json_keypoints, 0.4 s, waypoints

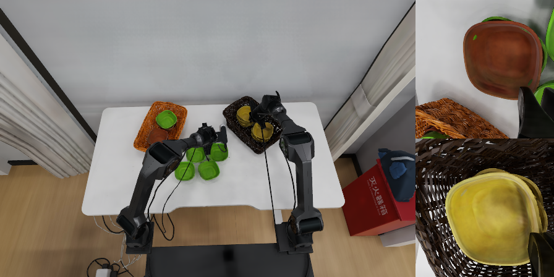R 524 -179 107, 25 20 -95, -86 -40 -31, 3. L 416 49 93, 42 7 -91, -90 -12 -42, 14. Camera -188 31 1152, 50 1 -87, 0 -100 -1
{"right": {"points": [494.8, -203.5, 220.4, 534.4, -174.7, 110.3, 514.5, -183.9, 103.1]}, "left": {"points": [366.1, 40.4, 201.6, 400.7, 47.0, 85.6, 431.5, 51.3, 100.1]}}

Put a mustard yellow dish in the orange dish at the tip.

{"right": {"points": [477.8, -195.2, 295.0, 514.2, -162.5, 184.9, 498.0, -172.4, 178.5]}, "left": {"points": [346.9, 97.0, 260.7, 378.1, 106.5, 143.9, 409.7, 114.5, 158.4]}}
